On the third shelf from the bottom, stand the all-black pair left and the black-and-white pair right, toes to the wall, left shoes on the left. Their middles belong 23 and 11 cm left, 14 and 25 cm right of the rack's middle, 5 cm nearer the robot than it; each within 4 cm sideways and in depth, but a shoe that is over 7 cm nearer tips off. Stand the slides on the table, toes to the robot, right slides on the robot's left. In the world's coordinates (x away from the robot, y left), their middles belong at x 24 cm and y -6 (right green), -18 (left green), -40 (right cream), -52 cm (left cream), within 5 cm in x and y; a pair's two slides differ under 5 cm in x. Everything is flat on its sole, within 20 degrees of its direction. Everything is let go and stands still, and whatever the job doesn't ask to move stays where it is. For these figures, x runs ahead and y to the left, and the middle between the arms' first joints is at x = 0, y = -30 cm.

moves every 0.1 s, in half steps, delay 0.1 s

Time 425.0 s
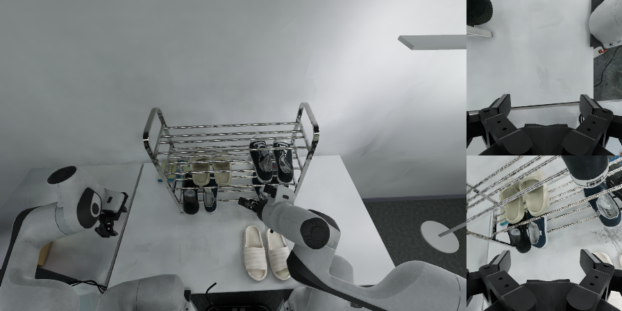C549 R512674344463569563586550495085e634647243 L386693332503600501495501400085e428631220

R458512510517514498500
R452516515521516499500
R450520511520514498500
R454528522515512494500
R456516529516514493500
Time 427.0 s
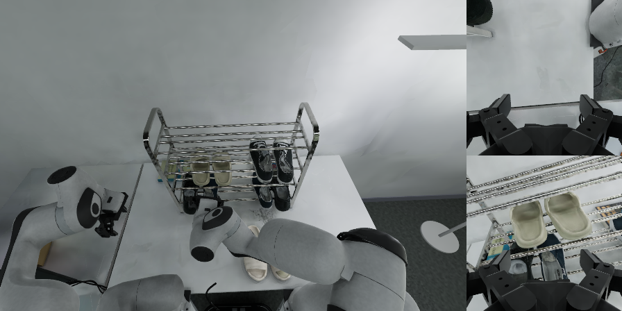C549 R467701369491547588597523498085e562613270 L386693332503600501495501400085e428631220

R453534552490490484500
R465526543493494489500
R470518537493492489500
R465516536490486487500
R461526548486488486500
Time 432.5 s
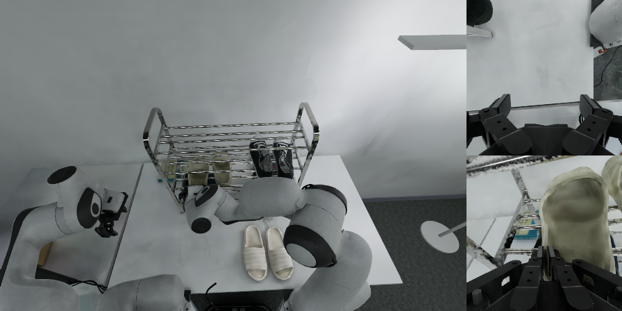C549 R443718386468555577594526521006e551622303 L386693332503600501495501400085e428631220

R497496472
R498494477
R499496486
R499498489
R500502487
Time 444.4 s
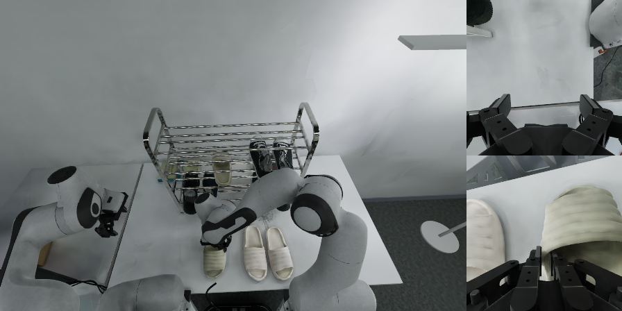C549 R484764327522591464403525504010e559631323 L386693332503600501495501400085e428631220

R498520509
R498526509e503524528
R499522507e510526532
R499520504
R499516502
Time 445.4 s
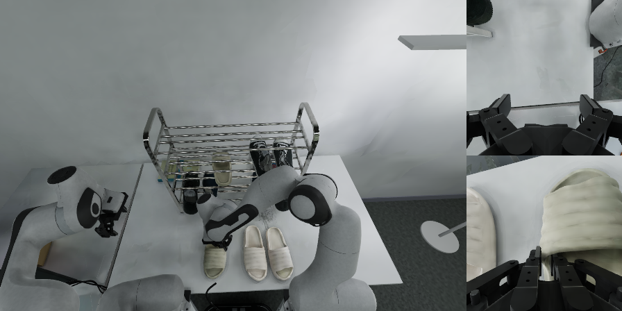C549 R484771330522591465403525503010e560638331 L386693332503600501495501400085e428631220

R497508497
R497506497501500498518
R497508497500502500518
R498508499500500500517
R499504502500500500509
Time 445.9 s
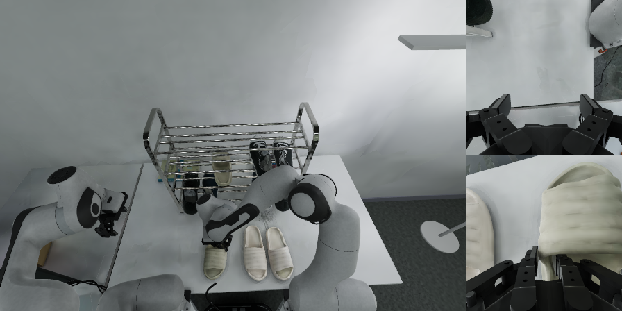C549 R483772329522591464403525504023e561640333 L386693332503600501495501400085e428631220

hold
hold
hold
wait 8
R500482518513500500500
R502466535524502499500
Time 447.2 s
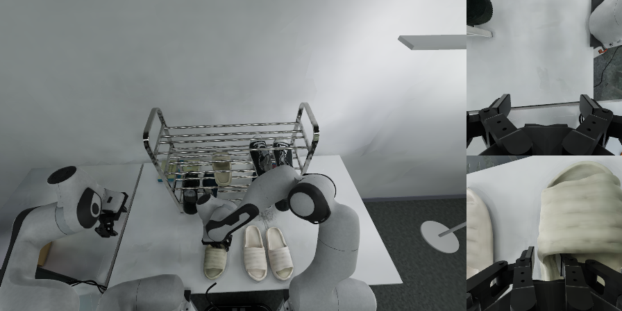C549 R483772330522591465403525504028e561639332 L386693332503600501495501400085e428631220

R497454544531512500540
R494460536528522500540
R486472530523528503540
R483474525520530504540
R479474519519534505537
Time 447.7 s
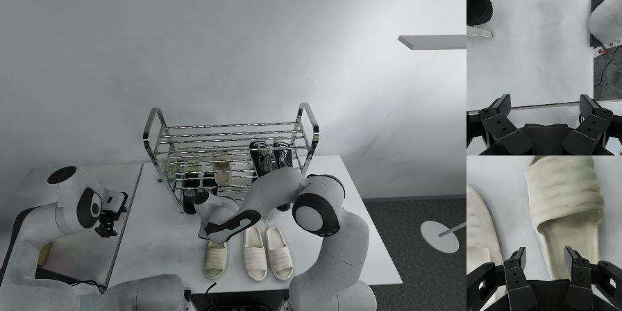C549 R481763340518597484406522527052e560630321 L386693332503600501495501400085e428631220

R479476519517534504529
R480478518516534505521
R480480518516534505513
R480478518516534505500
R479478516516534505500
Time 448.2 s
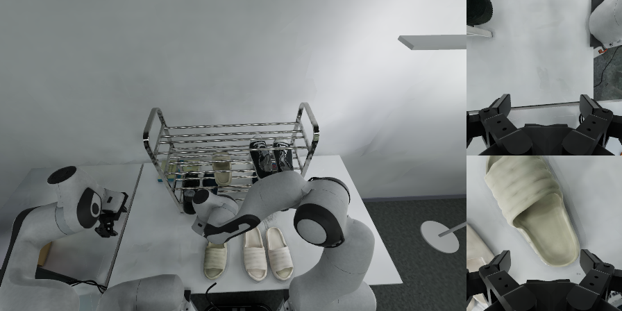C549 R475756345510599495420512558085e559625314 L386693332503600501495501400085e428631220

R479478516516534505500
R482478519516536505500
R482476519516534505500
R482476519515534507500
R485476519516534508500
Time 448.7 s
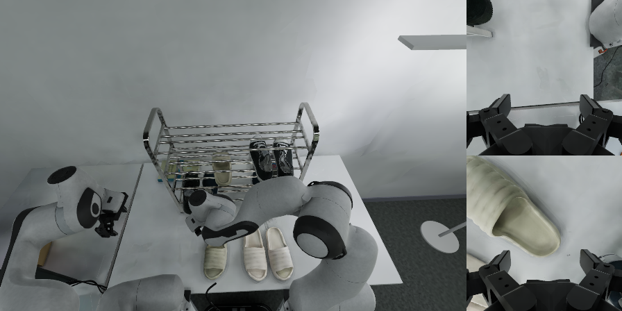C549 R469750350505600506443498582085e556622307 L386693332503600501495501400085e428631220

R485476521516534508500
R488476521516534508500
R488478521515534507500
R489478522515534510500
R491478524515534510500
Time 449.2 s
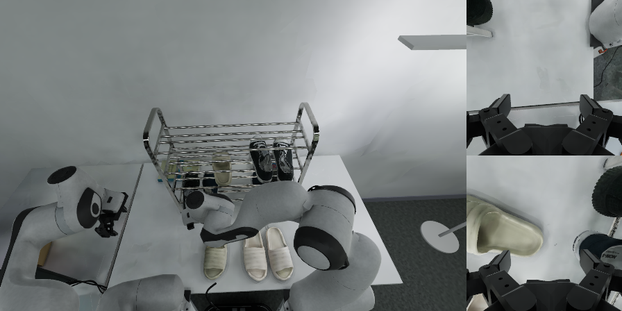C549 R465743355502598518473483595085e555620301 L386693332503600501495501400085e428631220

R494476526517534511500
R494476526517534511500
R495478525516532513500
R497480526514532514500
R499478527514532514500
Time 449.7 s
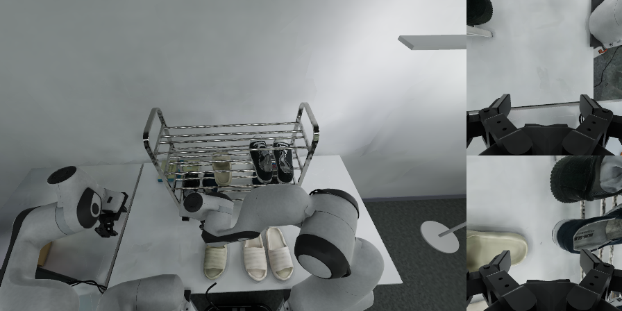C549 R463737361499595531507469595085e555618297 L386693332503600501495501400085e428631220

R500478526514532514500
R501478524514532514500
R503478525516532515500
R504480527516532515500
R503478525515532517500
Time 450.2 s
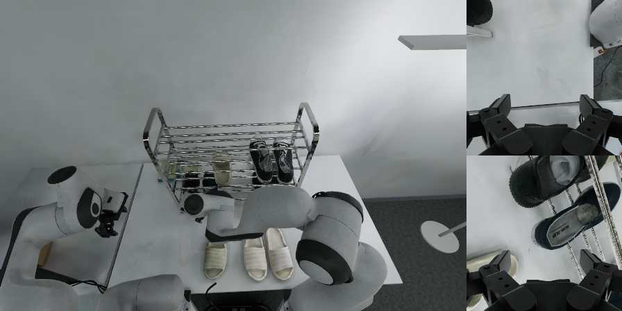C549 R463731368498590543540462583085e555617295 L386693332503600501495501400085e428631220

R504478524513530519500
R505476525516530518500
R508478525516530518500
R509480523515530520500
R511480524514528521500
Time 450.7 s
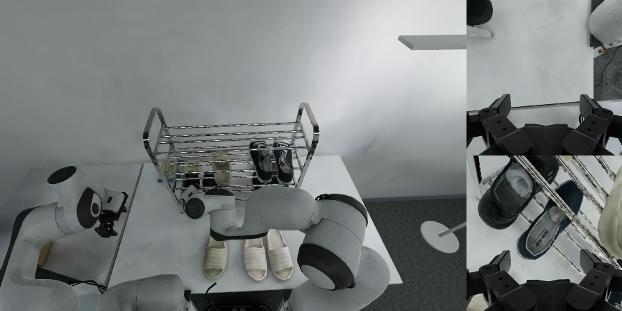C549 R464725375497584555569462562085e556617292 L386693332503600501495501400085e428631220

R513480526515528520500
R513480526514528521500
R513480526514528521500
R516478528514528524500
R518482528514526524500
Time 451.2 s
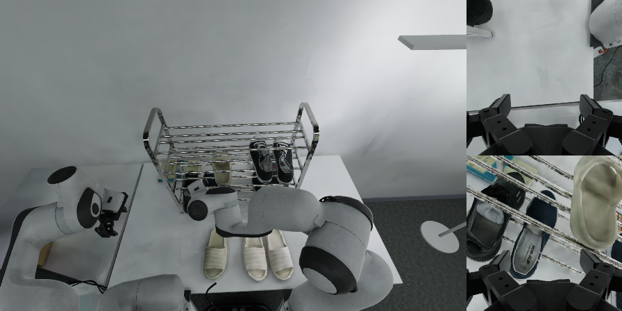C549 R467719382498576565589472536085e557616290 L386693332503600501495501400085e428631220

R521484528511522524500
R519486524509518523500
R518488520506512518500
R514492511506508512500
R512494507504506511500
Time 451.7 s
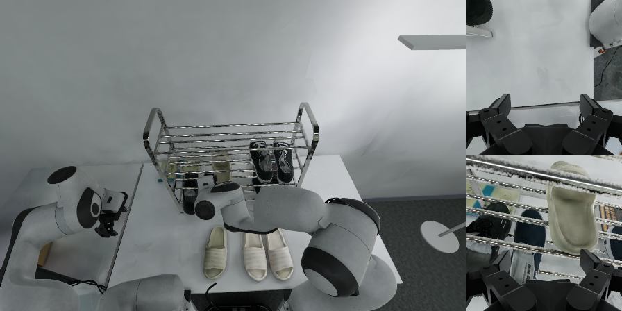C549 R471715388496570571598489517085e559615289 L386693332503600501495501400085e428631220

R514494509504506511500
R511496509503504513500
R511496509502504510500
R512496507502504510500
R509496505502504507500
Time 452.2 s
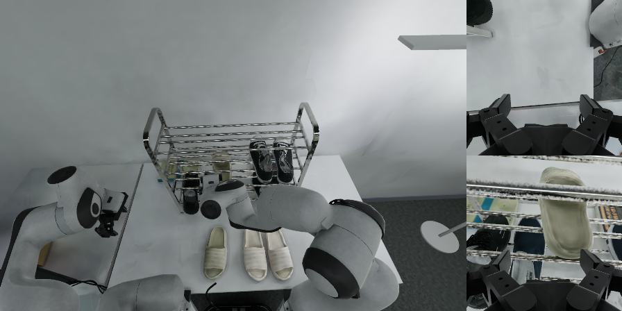C549 R474713391493568573599498511085e559615288 L386693332503600501495501400085e428631220

R504498501
hold
hold
hold
R500504513503496500460
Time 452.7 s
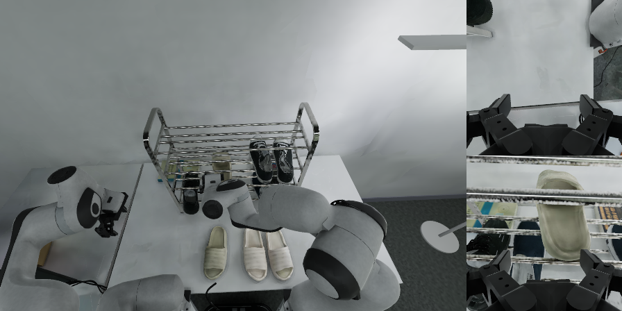C549 R474713391492567574600500510085e560615288 L386693332503600501495501400085e428631220

R497506526507492501460
R497510536509492502460
R495510537506494502460
R493506533506494502468
R493504533507492501477
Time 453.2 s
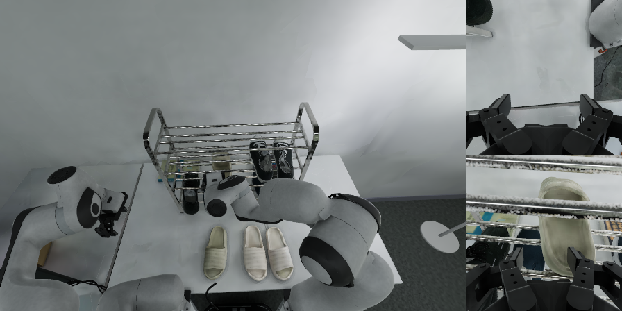C549 R474714398488563577599500515051e559616293 L386693332503600501495501400085e428631220

R496510533507492501486
R495512532506494502494
R495514525
R496518517
R499522514
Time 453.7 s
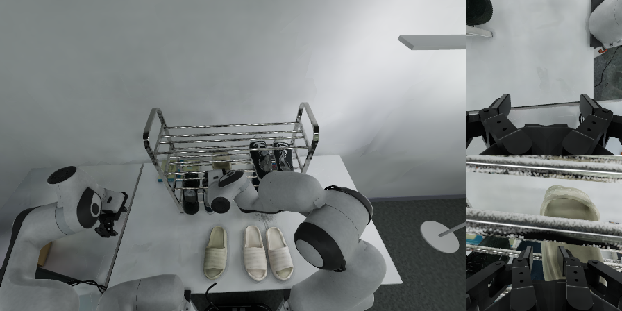C549 R473717405484559579598500520032e559618300 L386693332503600501495501400085e428631220

R497520516
R500512510
R499504504
R500498500500500500468
R500500500500500500468
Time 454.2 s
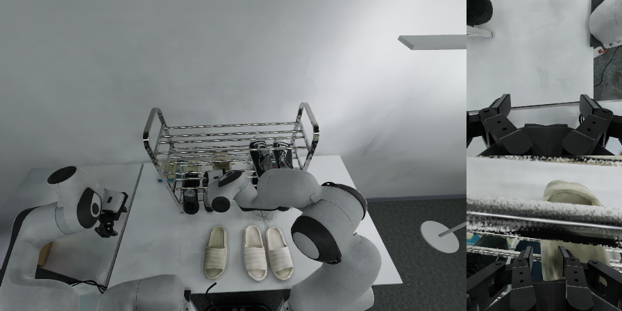C549 R473720407484559579598500520030e558620304 L386693332503600501495501400085e428631220

R500500500500500500472
R501500498500500500481
R501502498500500500488
R501500498500500500489
R500500500500500500490
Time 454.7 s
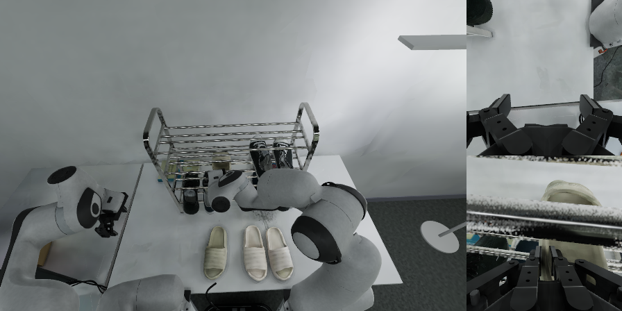C549 R473720407484559579598500520010e558620303 L386693332503600501495501400085e428631220

R500500500500500500490
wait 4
R500492490
R501484480
R502486463
R504492454501502498491
R505500447
R504498444500504500491
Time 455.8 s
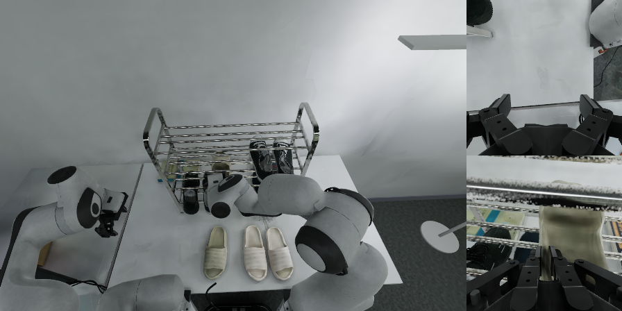C549 R473718399484559579598500519009e559617297 L386693332503600501495501400085e428631220

R504496444500504500491
R504498451
R501498467500504500491
R502500476
R504498480
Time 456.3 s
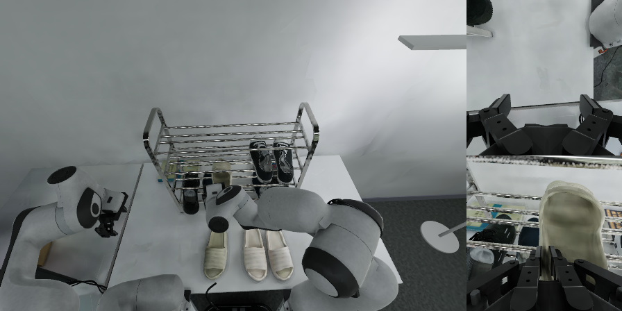C549 R473718387486559580599500517009e559615288 L386693332503600501495501400085e428631220

R502498476
R501496480503502500491
R500498484
R500504487
R499506489
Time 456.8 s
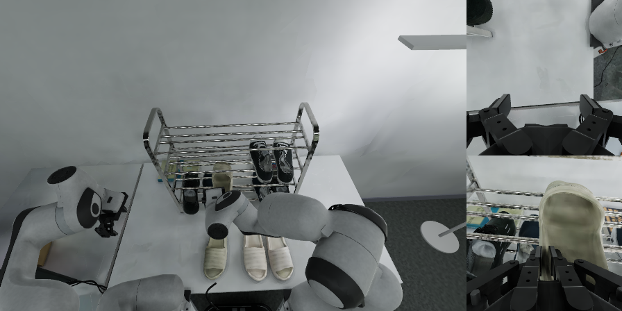C549 R474718382487558580599500516009e559614284 L386693332503600501495501400085e428631220

R500506490
R499504492
R499500494
hold
R499498502500500500523
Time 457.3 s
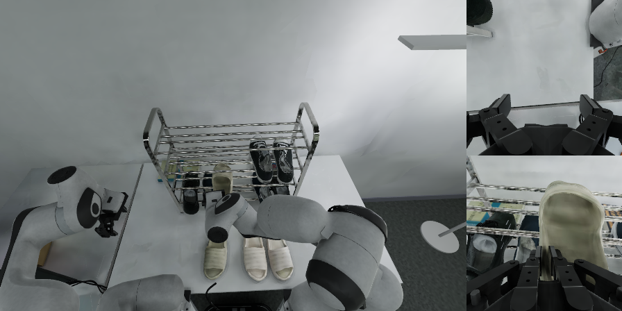C549 R474720380487559580599500516009e559614283 L386693332503600501495501400085e428631220

R499498502500500500523
R499498502500500500521
R500500500500500500513
R500502500500500500505
hold
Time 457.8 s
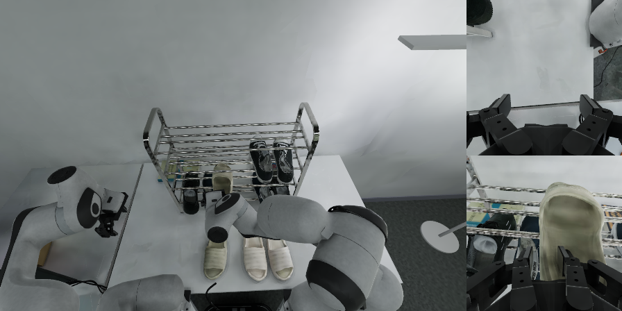C549 R474719380487558580599500516032e559614283 L386693332503600501495501400085e428631220

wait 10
R494486508489502507500
R487472516481504513500
R488476534477498507500
R494494542477492497500
R494510539475492495500
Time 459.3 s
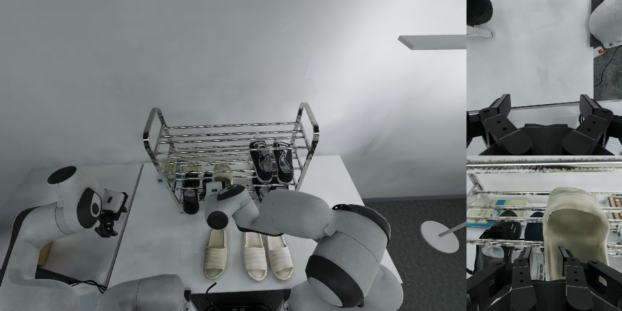C549 R472716385484567573599507515032e560614285 L386693332503600501495501400085e428631220

R491502539477492497500
R492498532481492498500
R492502532483492499500
R495506535491496498500
R498508532
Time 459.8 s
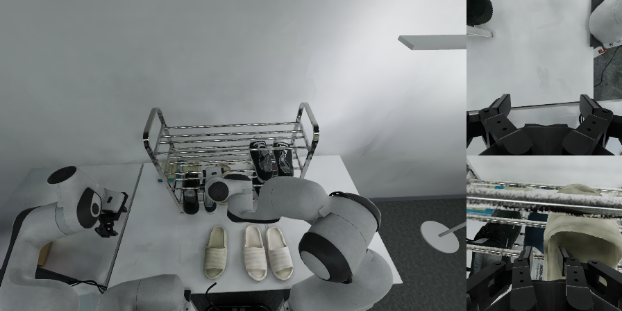C549 R470717394482579559598507520032e560616295 L386693332503600501495501400085e428631220

R499506523
R499502514
R499500507
hold
R498498499500500500468
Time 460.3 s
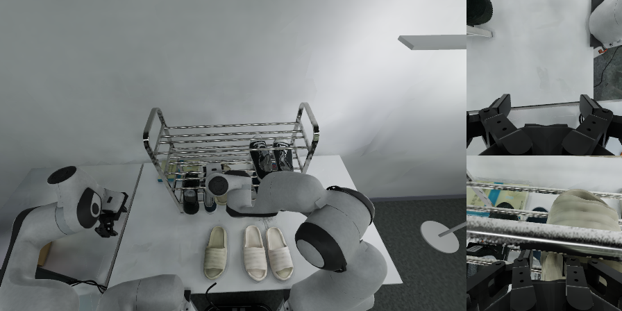C549 R470719399483579559598507520032e559618300 L386693332503600501495501400085e428631220

R500496500500500500468
R500496500500500500472
R500498500500500500481
R501500498500500500487
R501500498500500500488
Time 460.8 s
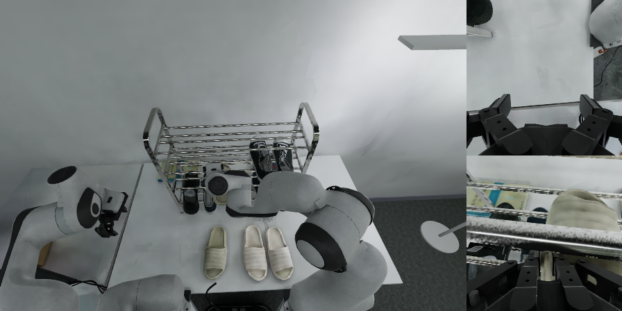C549 R470719399483579559598507520012e559618299 L386693332503600501495501400085e428631220

R501498498500500500488
hold
hold
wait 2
R499496494
R500490487
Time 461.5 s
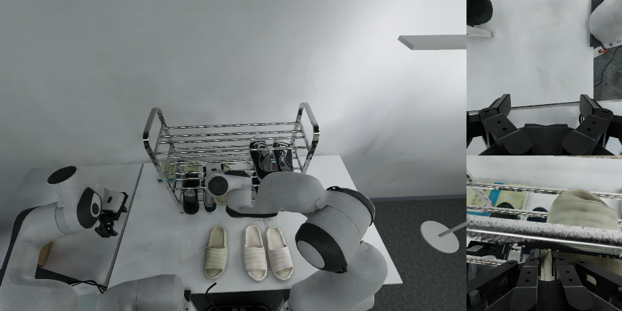C549 R470719398483579559598507520011e559618299 L386693332503600501495501400085e428631220

R500490484
R500492484
R500496490
R501498496
hold
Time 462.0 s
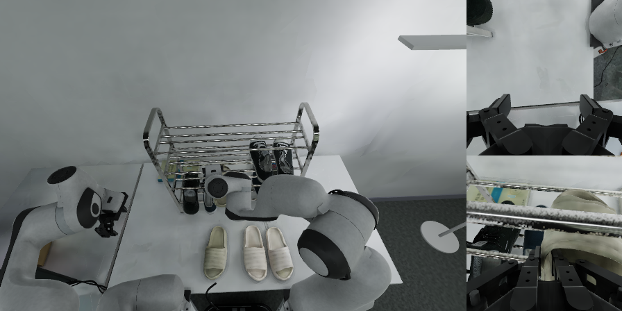C549 R470717395483579559598507520011e560617296 L386693332503600501495501400085e428631220

hold
hold
R483492476499494486490
R468482453497488469490
R462476433495482465490
R467476432494480469490
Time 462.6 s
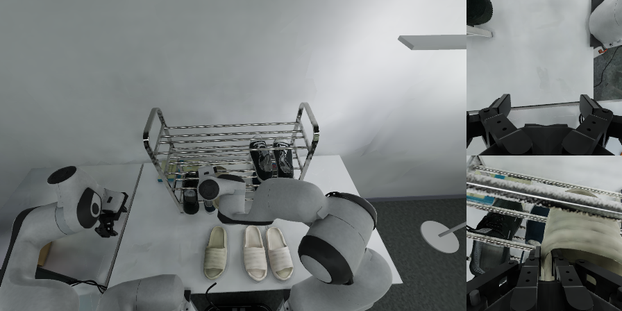C549 R466715389490582557596493527011e559616293 L386693332503600501495501400085e428631220

R491494467495488483490
R492496468494484485490
R484490453494472482490
R482488436491470480490
R486486437492470481490
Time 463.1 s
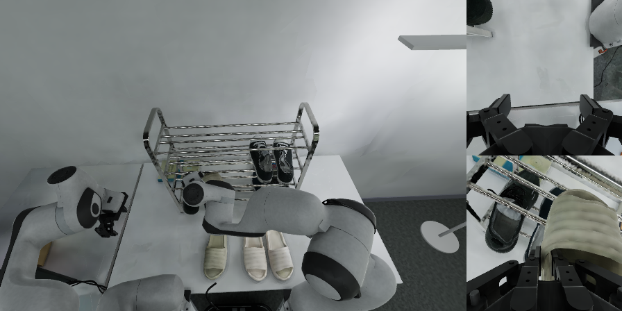C549 R461712376494586551586478547011e557615287 L386693332503600501495501400085e428631220

R488492451491468482490
R487494459490466484490
R486496460490466484490
R485496462490466487490
R485498467490466487490
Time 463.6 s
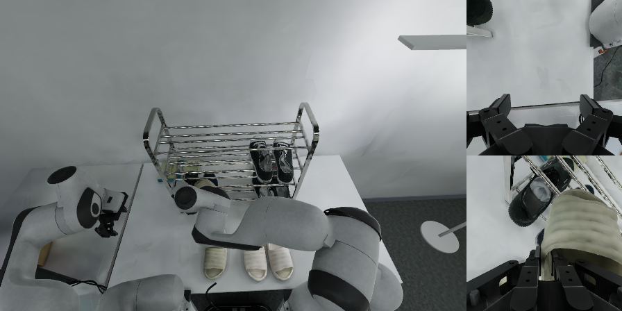C549 R457710363493590542562471572010e558614282 L386693332503600501495501400085e428631220

R486500470489466488490
R484504472489466488490
R482508472489464488490
R483514473488464490490
R482512475489466491490
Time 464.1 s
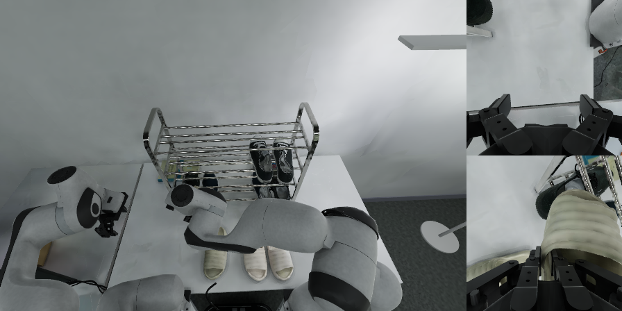C549 R453712355491595531532473591010e557615282 L386693332503600501495501400085e428631220

R483516476489466491490
R482520475489464491490
R485524477488464493490
R488524480489464494490
R489528478489464494490
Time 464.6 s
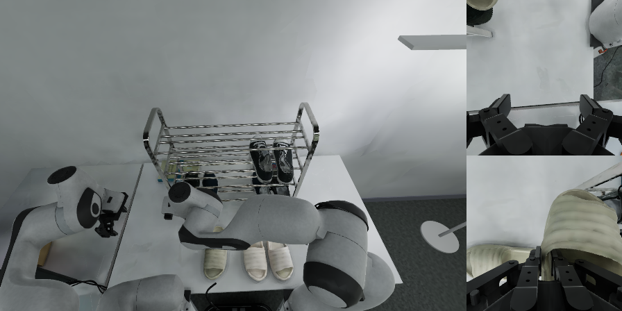C549 R449717349490598519498481598010e555616287 L386693332503600501495501400085e428631220

R488530480488464496490
R490532481487464494490
R491532482488464496490
R492530481488464496490
R495532481488464498490
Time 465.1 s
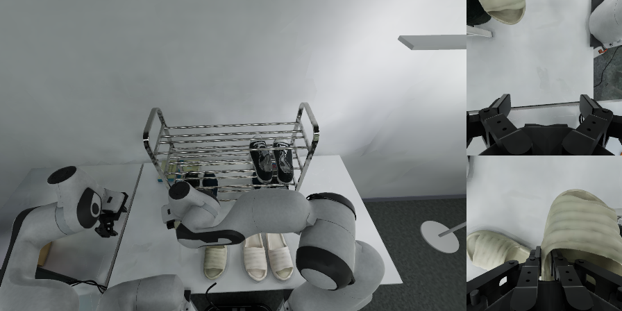C549 R447725343491599505464492593010e553618294 L386693332503600501495501400085e428631220

R497532482487464497490
R500534482488464498490
R498532480488464498490
R500532482488464498490
R501530480488464498490
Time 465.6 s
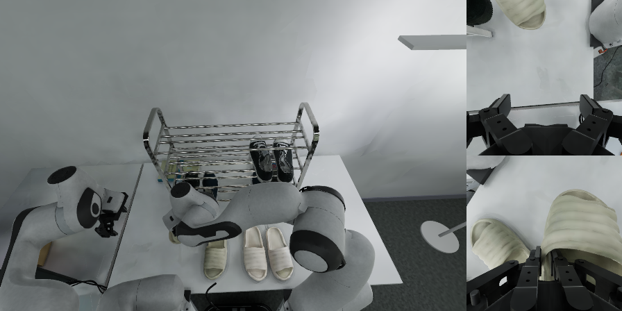C549 R446734338493599492434501575010e551621302 L386693332503600501495501400085e428631220

R501530483488464498490e489516527
R502530481488464498490e487516525
R502532478488464498490
R502532481487464500490
R505534484487462500490
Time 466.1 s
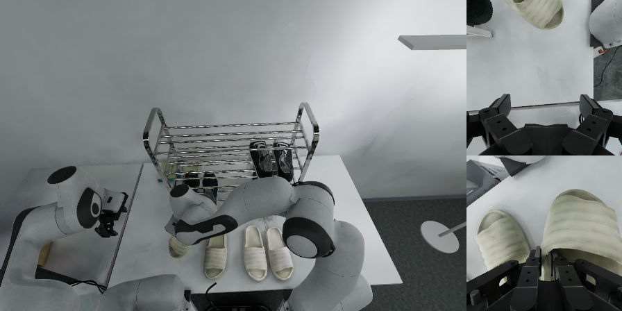C549 R447743332498598480413508548010e548626310 L386693332503600501495501400085e428631220

R505534484487464500490
R505534484490464500490
R505538484490464500490
R507542485490464500490
R505556491489466501490
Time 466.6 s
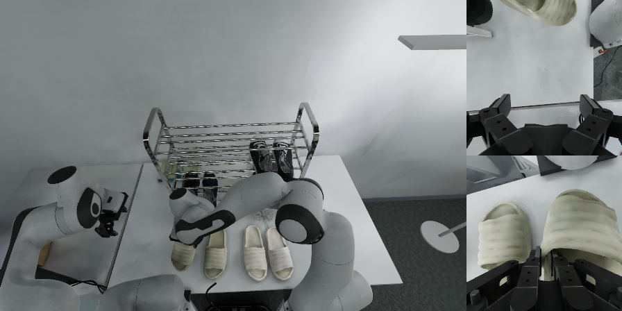C549 R449752327506595471402511515010e546633319 L386693332503600501495501400085e428631220

R504562498490468500490
R502544501494482498490e493546543
R498532506498492499490e498538537
R500528510
R505526507498498499490
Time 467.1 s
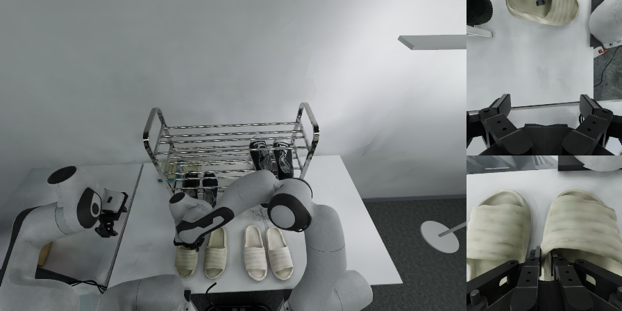C549 R450763327512593466401511495010e543643329 L386693332503600501495501400085e428631220

R499526504
R498522506
R499528507e503530525
R501524506e506530528
R503522503
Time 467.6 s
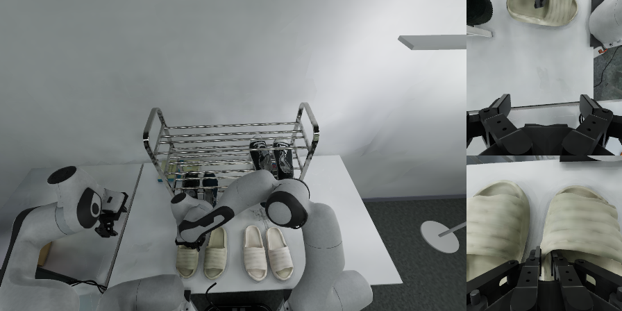C549 R450768329512593466401511494010e543647332 L386693332503600501495501400085e428631220

R503520503
R500522503
R500526503
R503526503e502526520
R502522501e505524519
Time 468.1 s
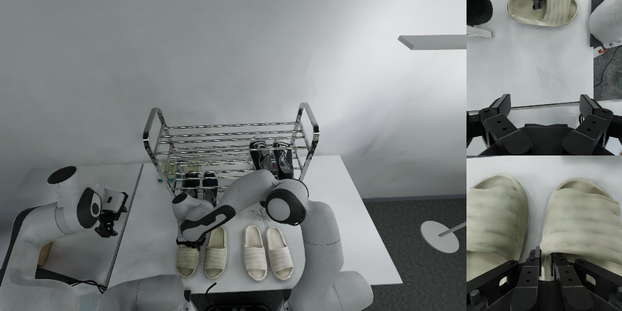C549 R450771330512593465401511494010e544650335 L386693332503600501495501400085e428631220

R503514500
R504510498
R503506497504498498518
R503508497504500498518
R504508498503500497517
